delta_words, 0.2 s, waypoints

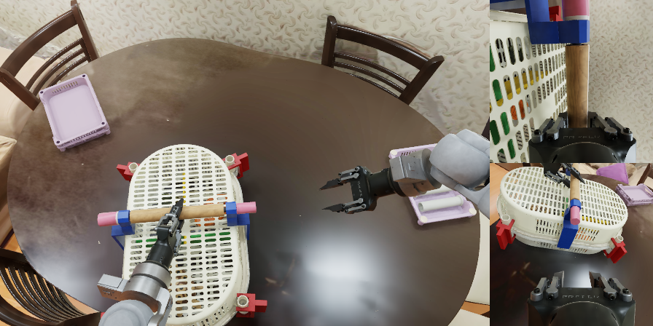R 177 765 382, -65 74 14, -9 -26 96, 42. L -147 804 381, 18 31 94, -2 -95 31, 30. Camera 1026, 0 85 53, 100 0 0

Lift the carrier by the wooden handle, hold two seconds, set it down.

R left 1 tipleft 1 open 2 L left 2 up 39 away 4 tipaway 3 close 30
